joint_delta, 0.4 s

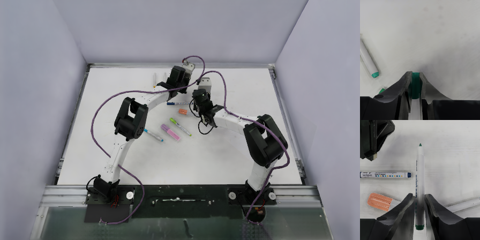R joints 34 105 64 6 27 17, 435 -88 100, 86 5 -51, 4 -100 -2, 11. L joints -31 142 114 -7 -1 -1, 567 -21 56, 73 -39 -56, -48 -88 0, 11. Camera -164 13 954, 50 -1 -87, 0 -100 1

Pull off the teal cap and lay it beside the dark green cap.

R507502482501524503489 L499508475542513507489
